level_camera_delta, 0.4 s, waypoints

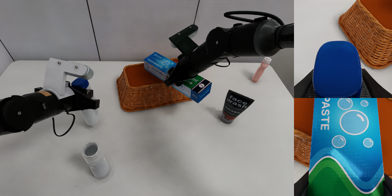R 96 388 429, -31 83 47, 75 -9 65, 51. L -174 371 339, 23 58 78, 96 -2 -27, 36. Camera 531, 1 76 65, 100 -1 0

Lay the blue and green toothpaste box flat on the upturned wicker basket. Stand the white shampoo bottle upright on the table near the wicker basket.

R466488542496468503460 L544513486499514500464
